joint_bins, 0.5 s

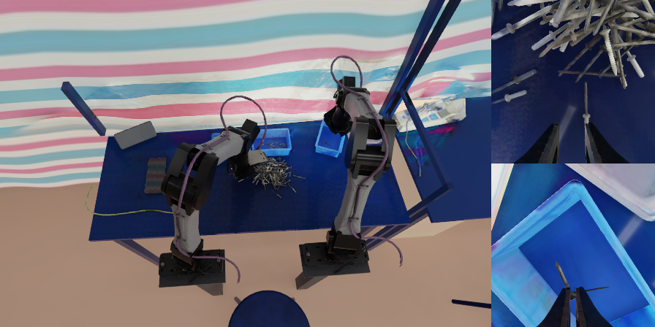R joints -10 122 94 -52 1 50, 442 -310 63, 18 -5 -98, -85 -51 -13, 4. L joints -31 109 71 -49 0 37, 300 52 35, 4 -2 -100, -92 -38 -3, 17. Camera -172 44 973, 48 -1 -88, -6 -100 -2

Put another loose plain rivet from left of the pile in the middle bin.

128 129 126 131 129 129 53 128 128 128 128 128 128 52
